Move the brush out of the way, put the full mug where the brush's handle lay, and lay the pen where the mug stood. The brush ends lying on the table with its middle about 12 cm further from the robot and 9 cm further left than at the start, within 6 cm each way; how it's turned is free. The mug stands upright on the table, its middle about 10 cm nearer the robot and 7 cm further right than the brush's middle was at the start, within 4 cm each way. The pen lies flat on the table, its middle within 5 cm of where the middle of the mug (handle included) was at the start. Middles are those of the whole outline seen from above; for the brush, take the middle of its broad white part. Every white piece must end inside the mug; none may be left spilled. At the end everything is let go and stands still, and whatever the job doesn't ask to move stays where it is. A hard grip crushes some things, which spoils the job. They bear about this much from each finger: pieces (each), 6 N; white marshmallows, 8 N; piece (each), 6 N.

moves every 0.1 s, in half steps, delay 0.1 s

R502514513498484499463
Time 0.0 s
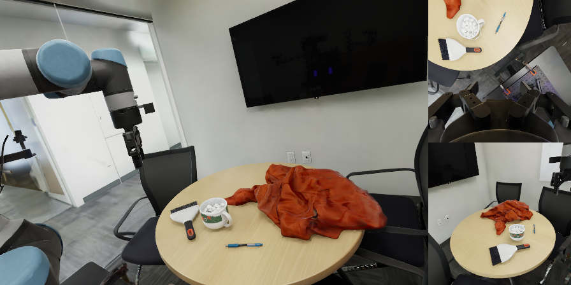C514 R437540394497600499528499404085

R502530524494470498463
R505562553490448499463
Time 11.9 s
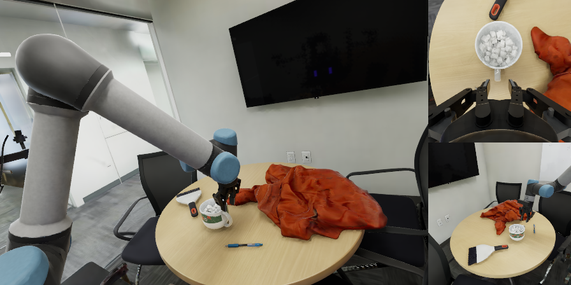C514 R488609431484596521572497570039

hold
hold
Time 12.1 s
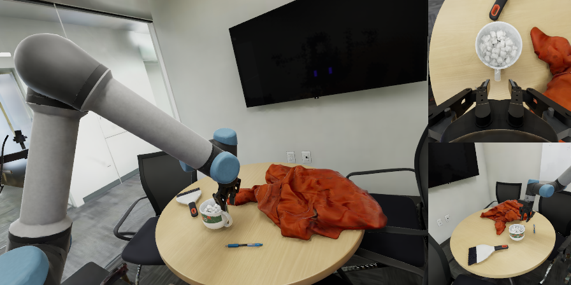C514 R488609431484596521572497570039

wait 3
R494514504
R489528507
R481548512
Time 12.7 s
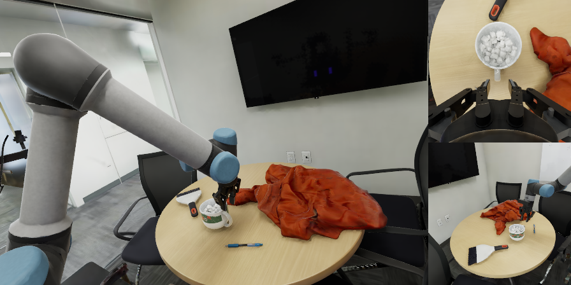C514 R488609431484596521572496569039

R473568516
R472572518
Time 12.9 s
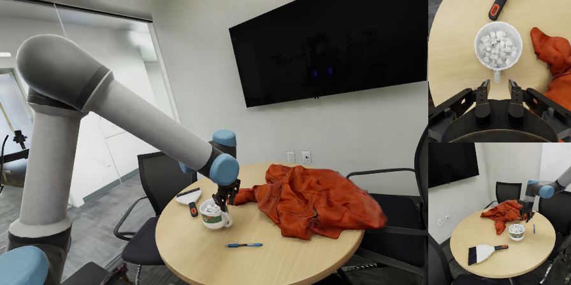C514 R488611432484596521572496569039

R474572519
R480560514
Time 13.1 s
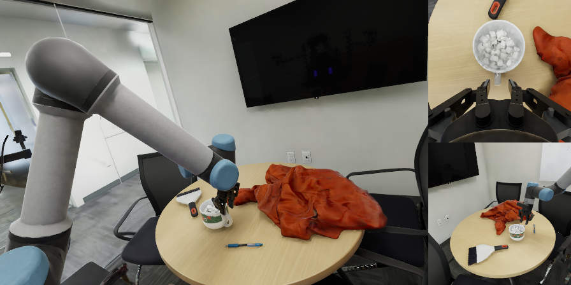C514 R486615433485596521572496569039

R483548511
R487534506
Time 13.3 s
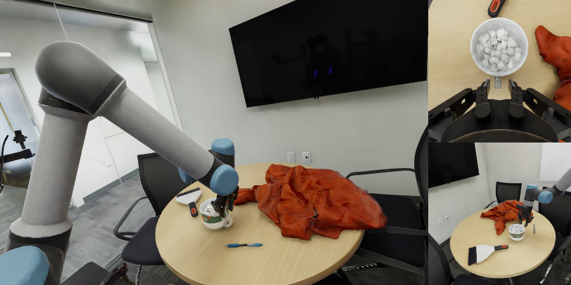C514 R485618434485596521572496569039

R490524503
R493518502497500501461
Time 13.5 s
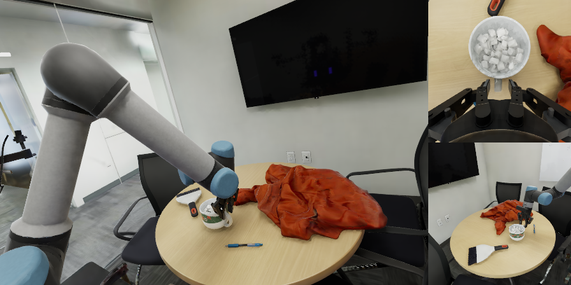C514 R484620434485596521572496569039

R496514501497500501461
R496510499497500501461
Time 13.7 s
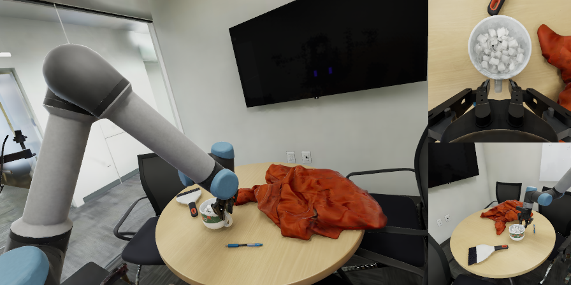C514 R484621434484596521572496569038

R498506499
R500502500500500500476
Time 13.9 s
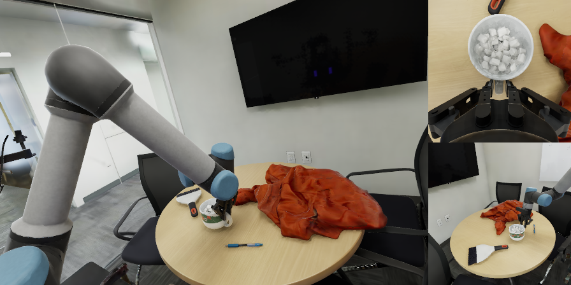C514 R484622434484597521572497569020

R500500500500500500484
R500500500500500500484
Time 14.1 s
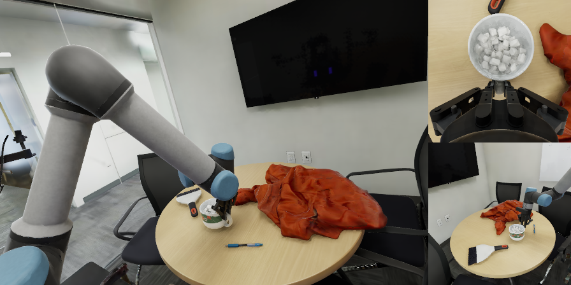C514 R484622434484597521572497569016

R500502500500500500484
R496486499
R492472497
R477468494
R463466491
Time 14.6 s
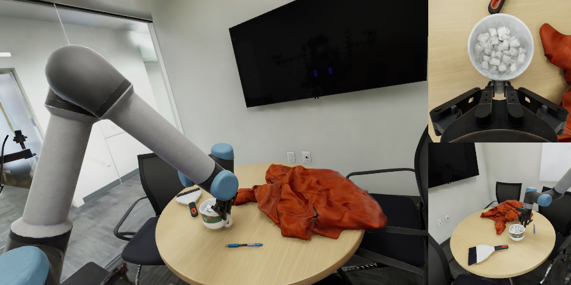C514 R483621434484597520572497569016

R467472492
R477478494
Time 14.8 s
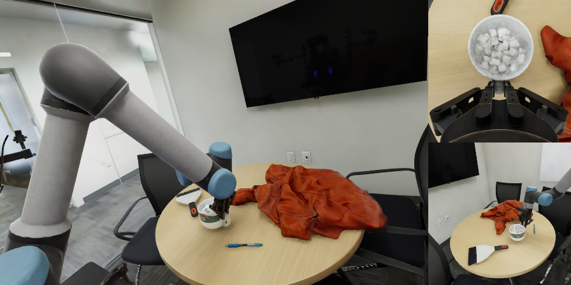C514 R480620434484597520572498569016

R488482498
R496484501
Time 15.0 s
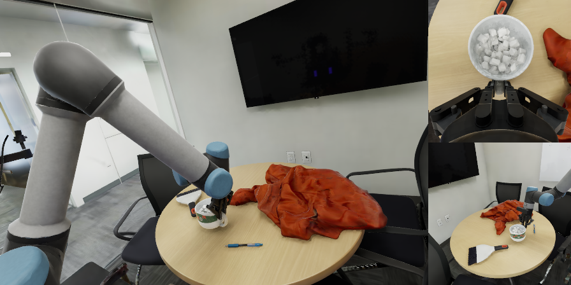C514 R479619433483597520572498569016

R500486500
R502486501
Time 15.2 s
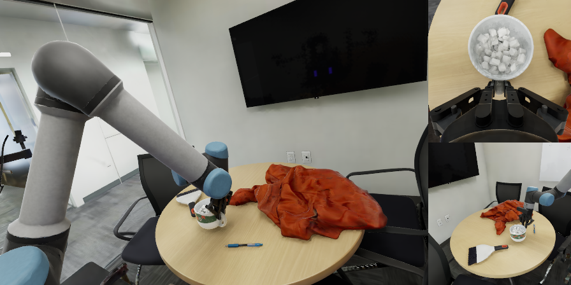C514 R478619433483597520572498569016

R504488501
R504490501
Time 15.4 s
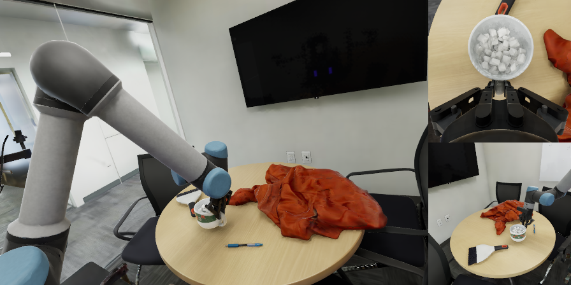C514 R478618433484597520572498569016

R504494501
hold
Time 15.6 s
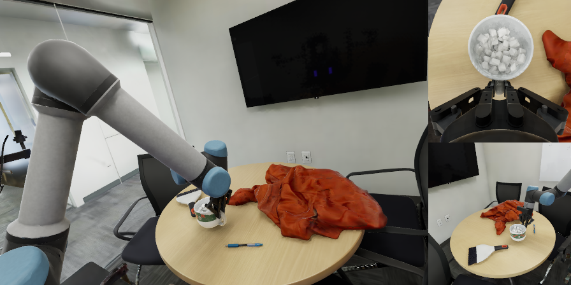C514 R479618433484597520572497569016

hold
hold
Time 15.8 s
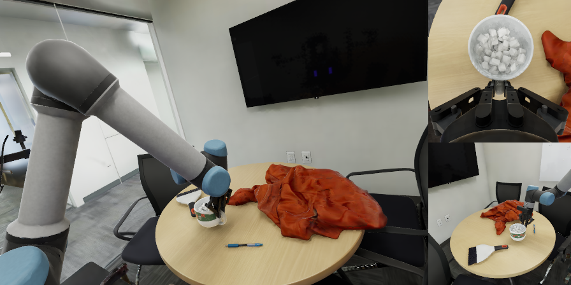C514 R479617433484597521572497569016

hold
R488502498
R479502495
R453502490
R433502485
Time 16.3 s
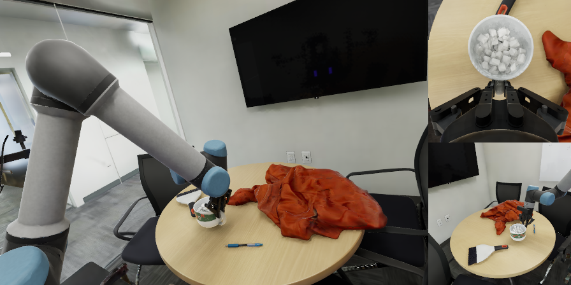C514 R478618433484597521572497569016

R403500481
R382500475
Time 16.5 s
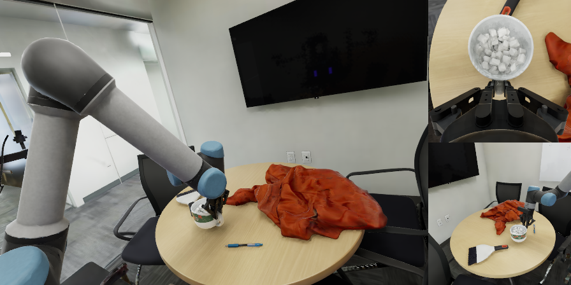C514 R473618432484597521572497569016

R370500473
R364500471
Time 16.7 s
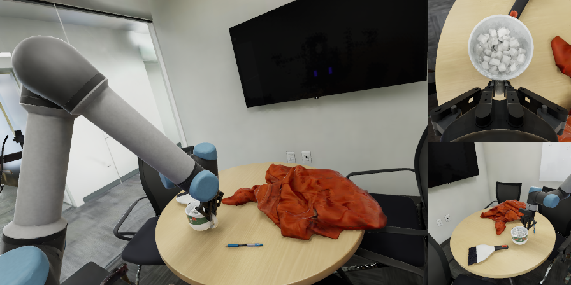C514 R466618430484597521572497569016

R372504472
R382508475
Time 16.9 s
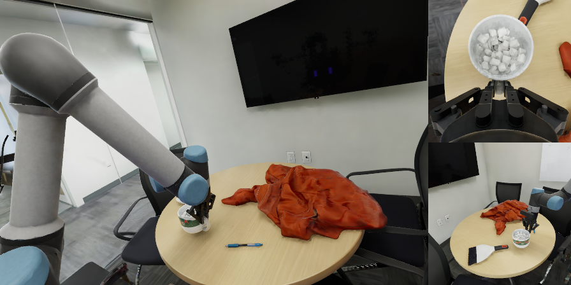C514 R460618429484597521572497569016

R405516479
R425524484
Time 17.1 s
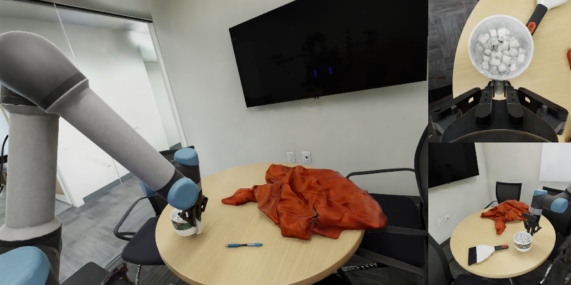C514 R451618427484597521572497569016

R451526489
R468524493
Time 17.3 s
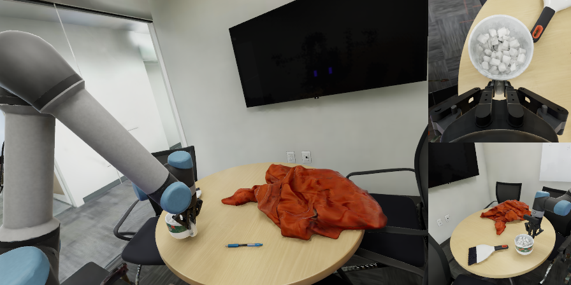C514 R447619426484597521572497569016

R482520496
R488516498
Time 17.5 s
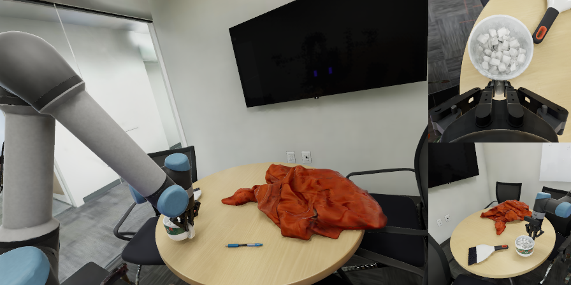C514 R446620426485597521572497569016

R492512499500500500526
R492510499500500500526
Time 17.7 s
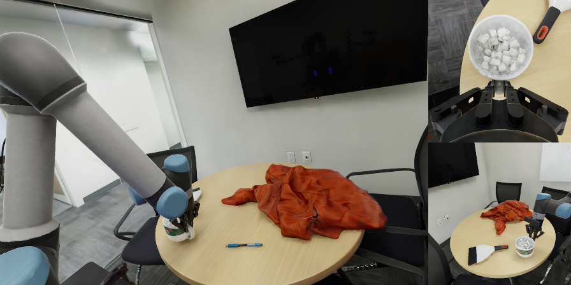C514 R446621426485597521572496569016

R494508500500500500526
R494506498499500502526
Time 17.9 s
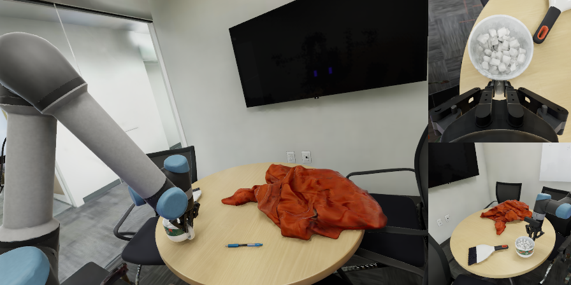C514 R446621426485597521572496569020

R494506498499500502517
R494504498
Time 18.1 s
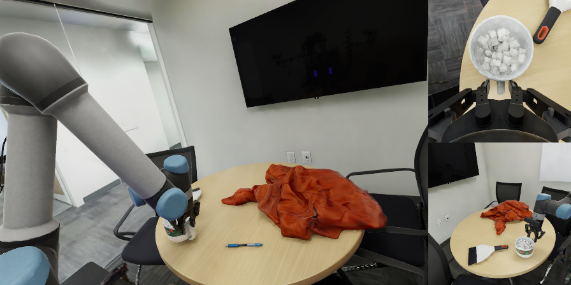C514 R445622426485597521572496569042

R496504499
hold
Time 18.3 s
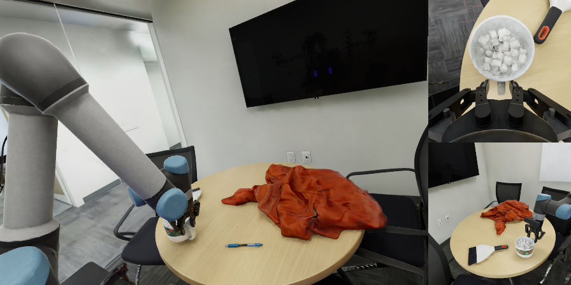C514 R445622426484596521572496569042

hold
hold
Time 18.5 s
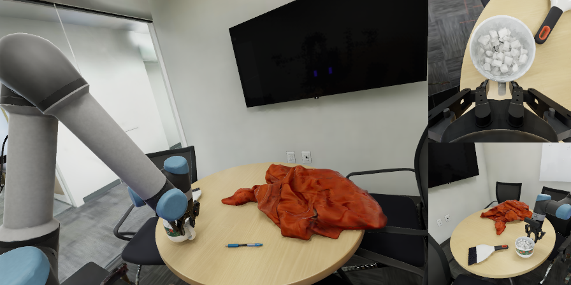C514 R445622426484596521572497569042

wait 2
R513488488
R523476476
R556462456499496497500
R586450437499490496500
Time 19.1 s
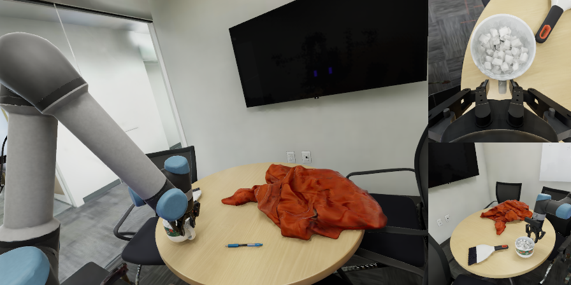C514 R446621425484596521572497569042

R630462433496474488491
R666474433492458480491
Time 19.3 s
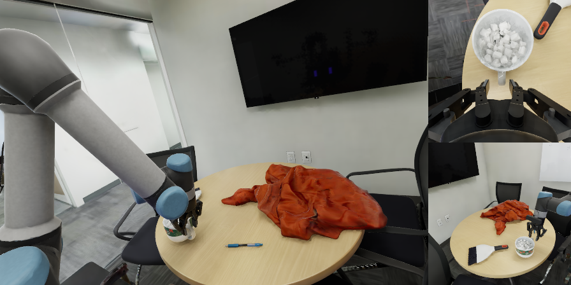C514 R451618420484597520570497571042

R693494441488440474491
R708508444483428469490
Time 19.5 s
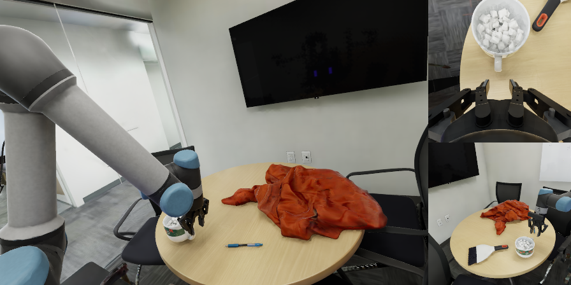C514 R459617417485597518565496576038

R704518451479424469500
R696522455476424470500
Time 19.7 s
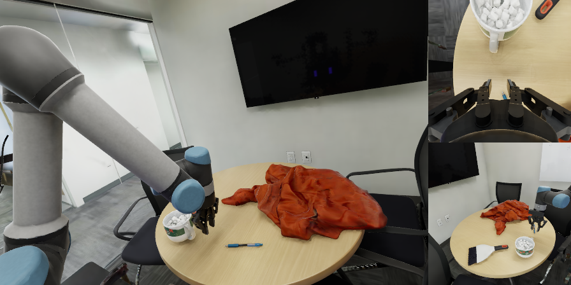C514 R474618413491599511550495587033

R663520464479438476500
R635516471483452481500
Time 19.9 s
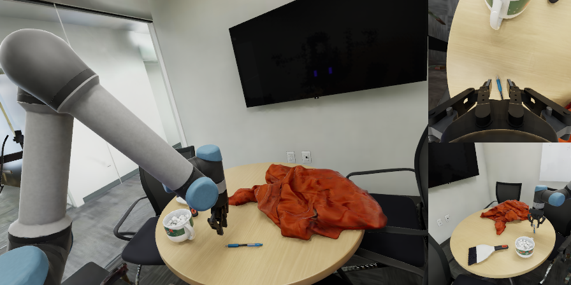C514 R482619411494600507539496592032

R592510479488468487500
R558506486492482493500
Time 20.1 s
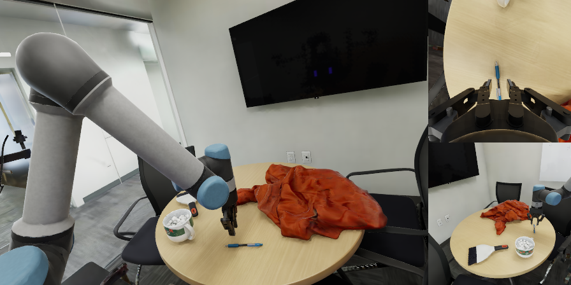C514 R491620410498600502528498596032

R534502493495490496500
R518500496
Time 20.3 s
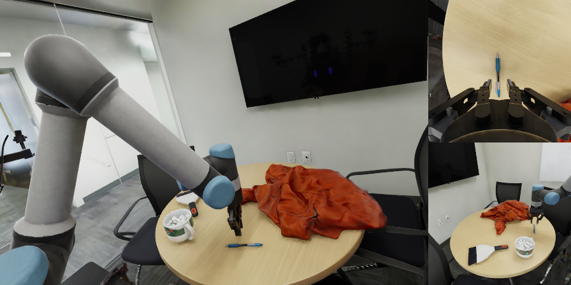C514 R495621409499600500523500597032

R511500498
R509498499
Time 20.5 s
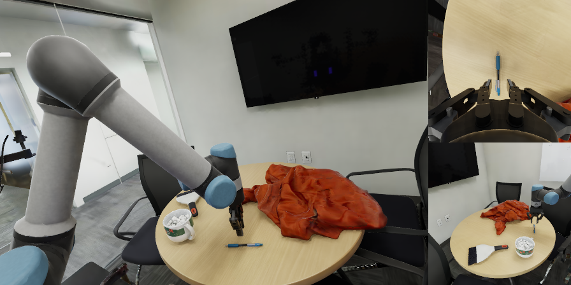C514 R496621409500600500522500598032

R507498498
R504498499
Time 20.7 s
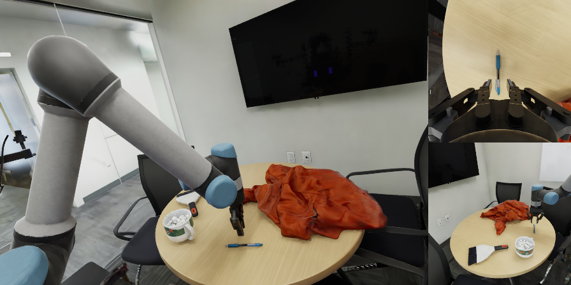C514 R496621408500600500522501598032

hold
hold
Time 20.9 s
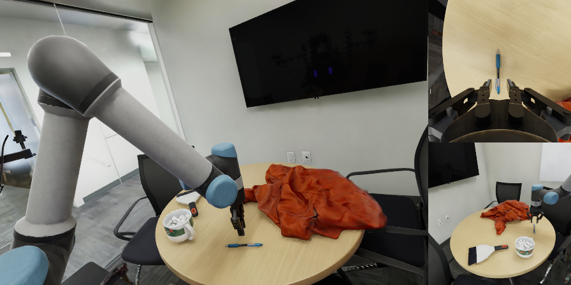C514 R497621408500600499522501598032

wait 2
R492514499
R485528499
R479552499
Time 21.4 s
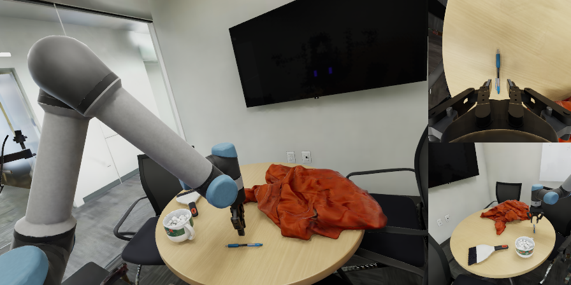C514 R496621408500600499522501598032

R475570500
R477574500
